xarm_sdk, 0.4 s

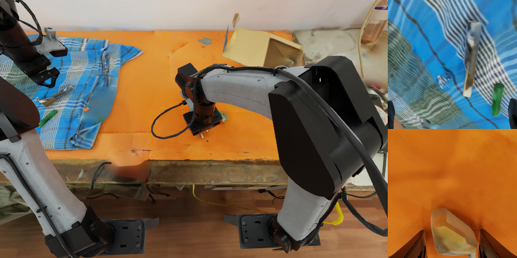R 306 -39 15, 0 0 -100, 41 -91 0, 45. L 461 464 124, 9 31 -95, -63 -72 -30, 98. Camera 57 3 567, 41 -3 -91, -4 -100 2
right.set_servo_cartesian([305.7, -39.2, 15.2, -179.8, -0.1, 24.3])
right.set_gripper_position(390)
left.set_servo_cartesian([461.1, 464.4, 124.1, -162.5, 7.7, -38.7])
left.set_gripper_position(847)

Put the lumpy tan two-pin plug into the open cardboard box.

right.set_servo_cartesian([306.9, -39.2, 10.2, -179.9, 0.5, 24.7])
right.set_gripper_position(350)
left.set_servo_cartesian([460.8, 464.3, 124.1, -162.6, 7.8, -38.8])
left.set_gripper_position(850)
